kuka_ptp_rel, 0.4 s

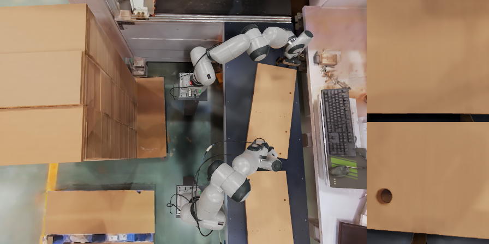R joints 79 38 -40 -124 64 146 -95, 440 -104 14, 1 18 -98, 100 -10 -1, 2. L joints 21 58 -4 -72 -9 123 123, 697 627 3, -5 -22 -97, -98 17 1, 84. Camera -114 -91 1513, 0 15 -99, 100 2 0

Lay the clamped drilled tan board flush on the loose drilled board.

R: PTP_REL {A1 5.12, A2 -3.72, A3 1.58, A4 -3.77, A5 2.77, A6 4.72, A7 5.90}
R: GRIP(2.2)
L: PTP_REL {A1 0.04, A2 0.08, A3 0.05, A4 0.28, A5 0.52, A6 -0.32, A7 1.90}
L: GRIP(83.8)
